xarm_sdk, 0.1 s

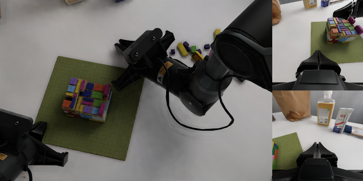R 402 -64 14, 80 46 -37, 50 -86 1, 6. L 271 133 13, 62 -40 -68, -54 -84 0, 0. Camera 8 -3 688, 39 -9 -92, -27 -96 -2
right.set_servo_cartesian([402.4, -64.0, 14.1, 179.1, -68.1, 31.0])
right.set_gripper_position(51)
left.set_servo_cartesian([270.6, 132.5, 13.4, 180.0, -47.4, -32.5])
left.set_gripper_position(0)

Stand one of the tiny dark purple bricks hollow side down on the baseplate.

right.set_servo_cartesian([389.8, -71.1, 25.0, 180.3, -67.8, 29.9])
right.set_gripper_position(0)
left.set_servo_cartesian([267.6, 134.4, 8.6, 179.8, -45.5, -32.2])
